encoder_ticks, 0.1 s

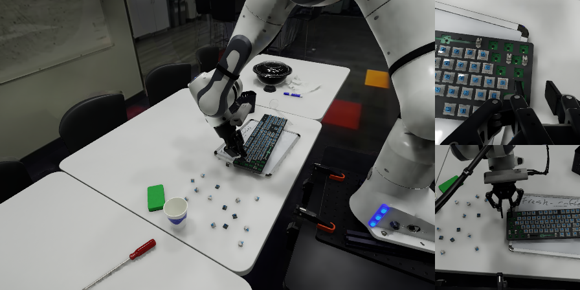R joints -15 43 4 -111 -15 122 -10, 445 -109 77, -54 -6 -84, -17 99 4, 32. Camera 154 567 689, 41 -68 -60, -87 -50 -2
1882,2540,2096,787,1879,3438,1931,32

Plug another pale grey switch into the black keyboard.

1875,2457,2134,664,1879,3523,1898,34
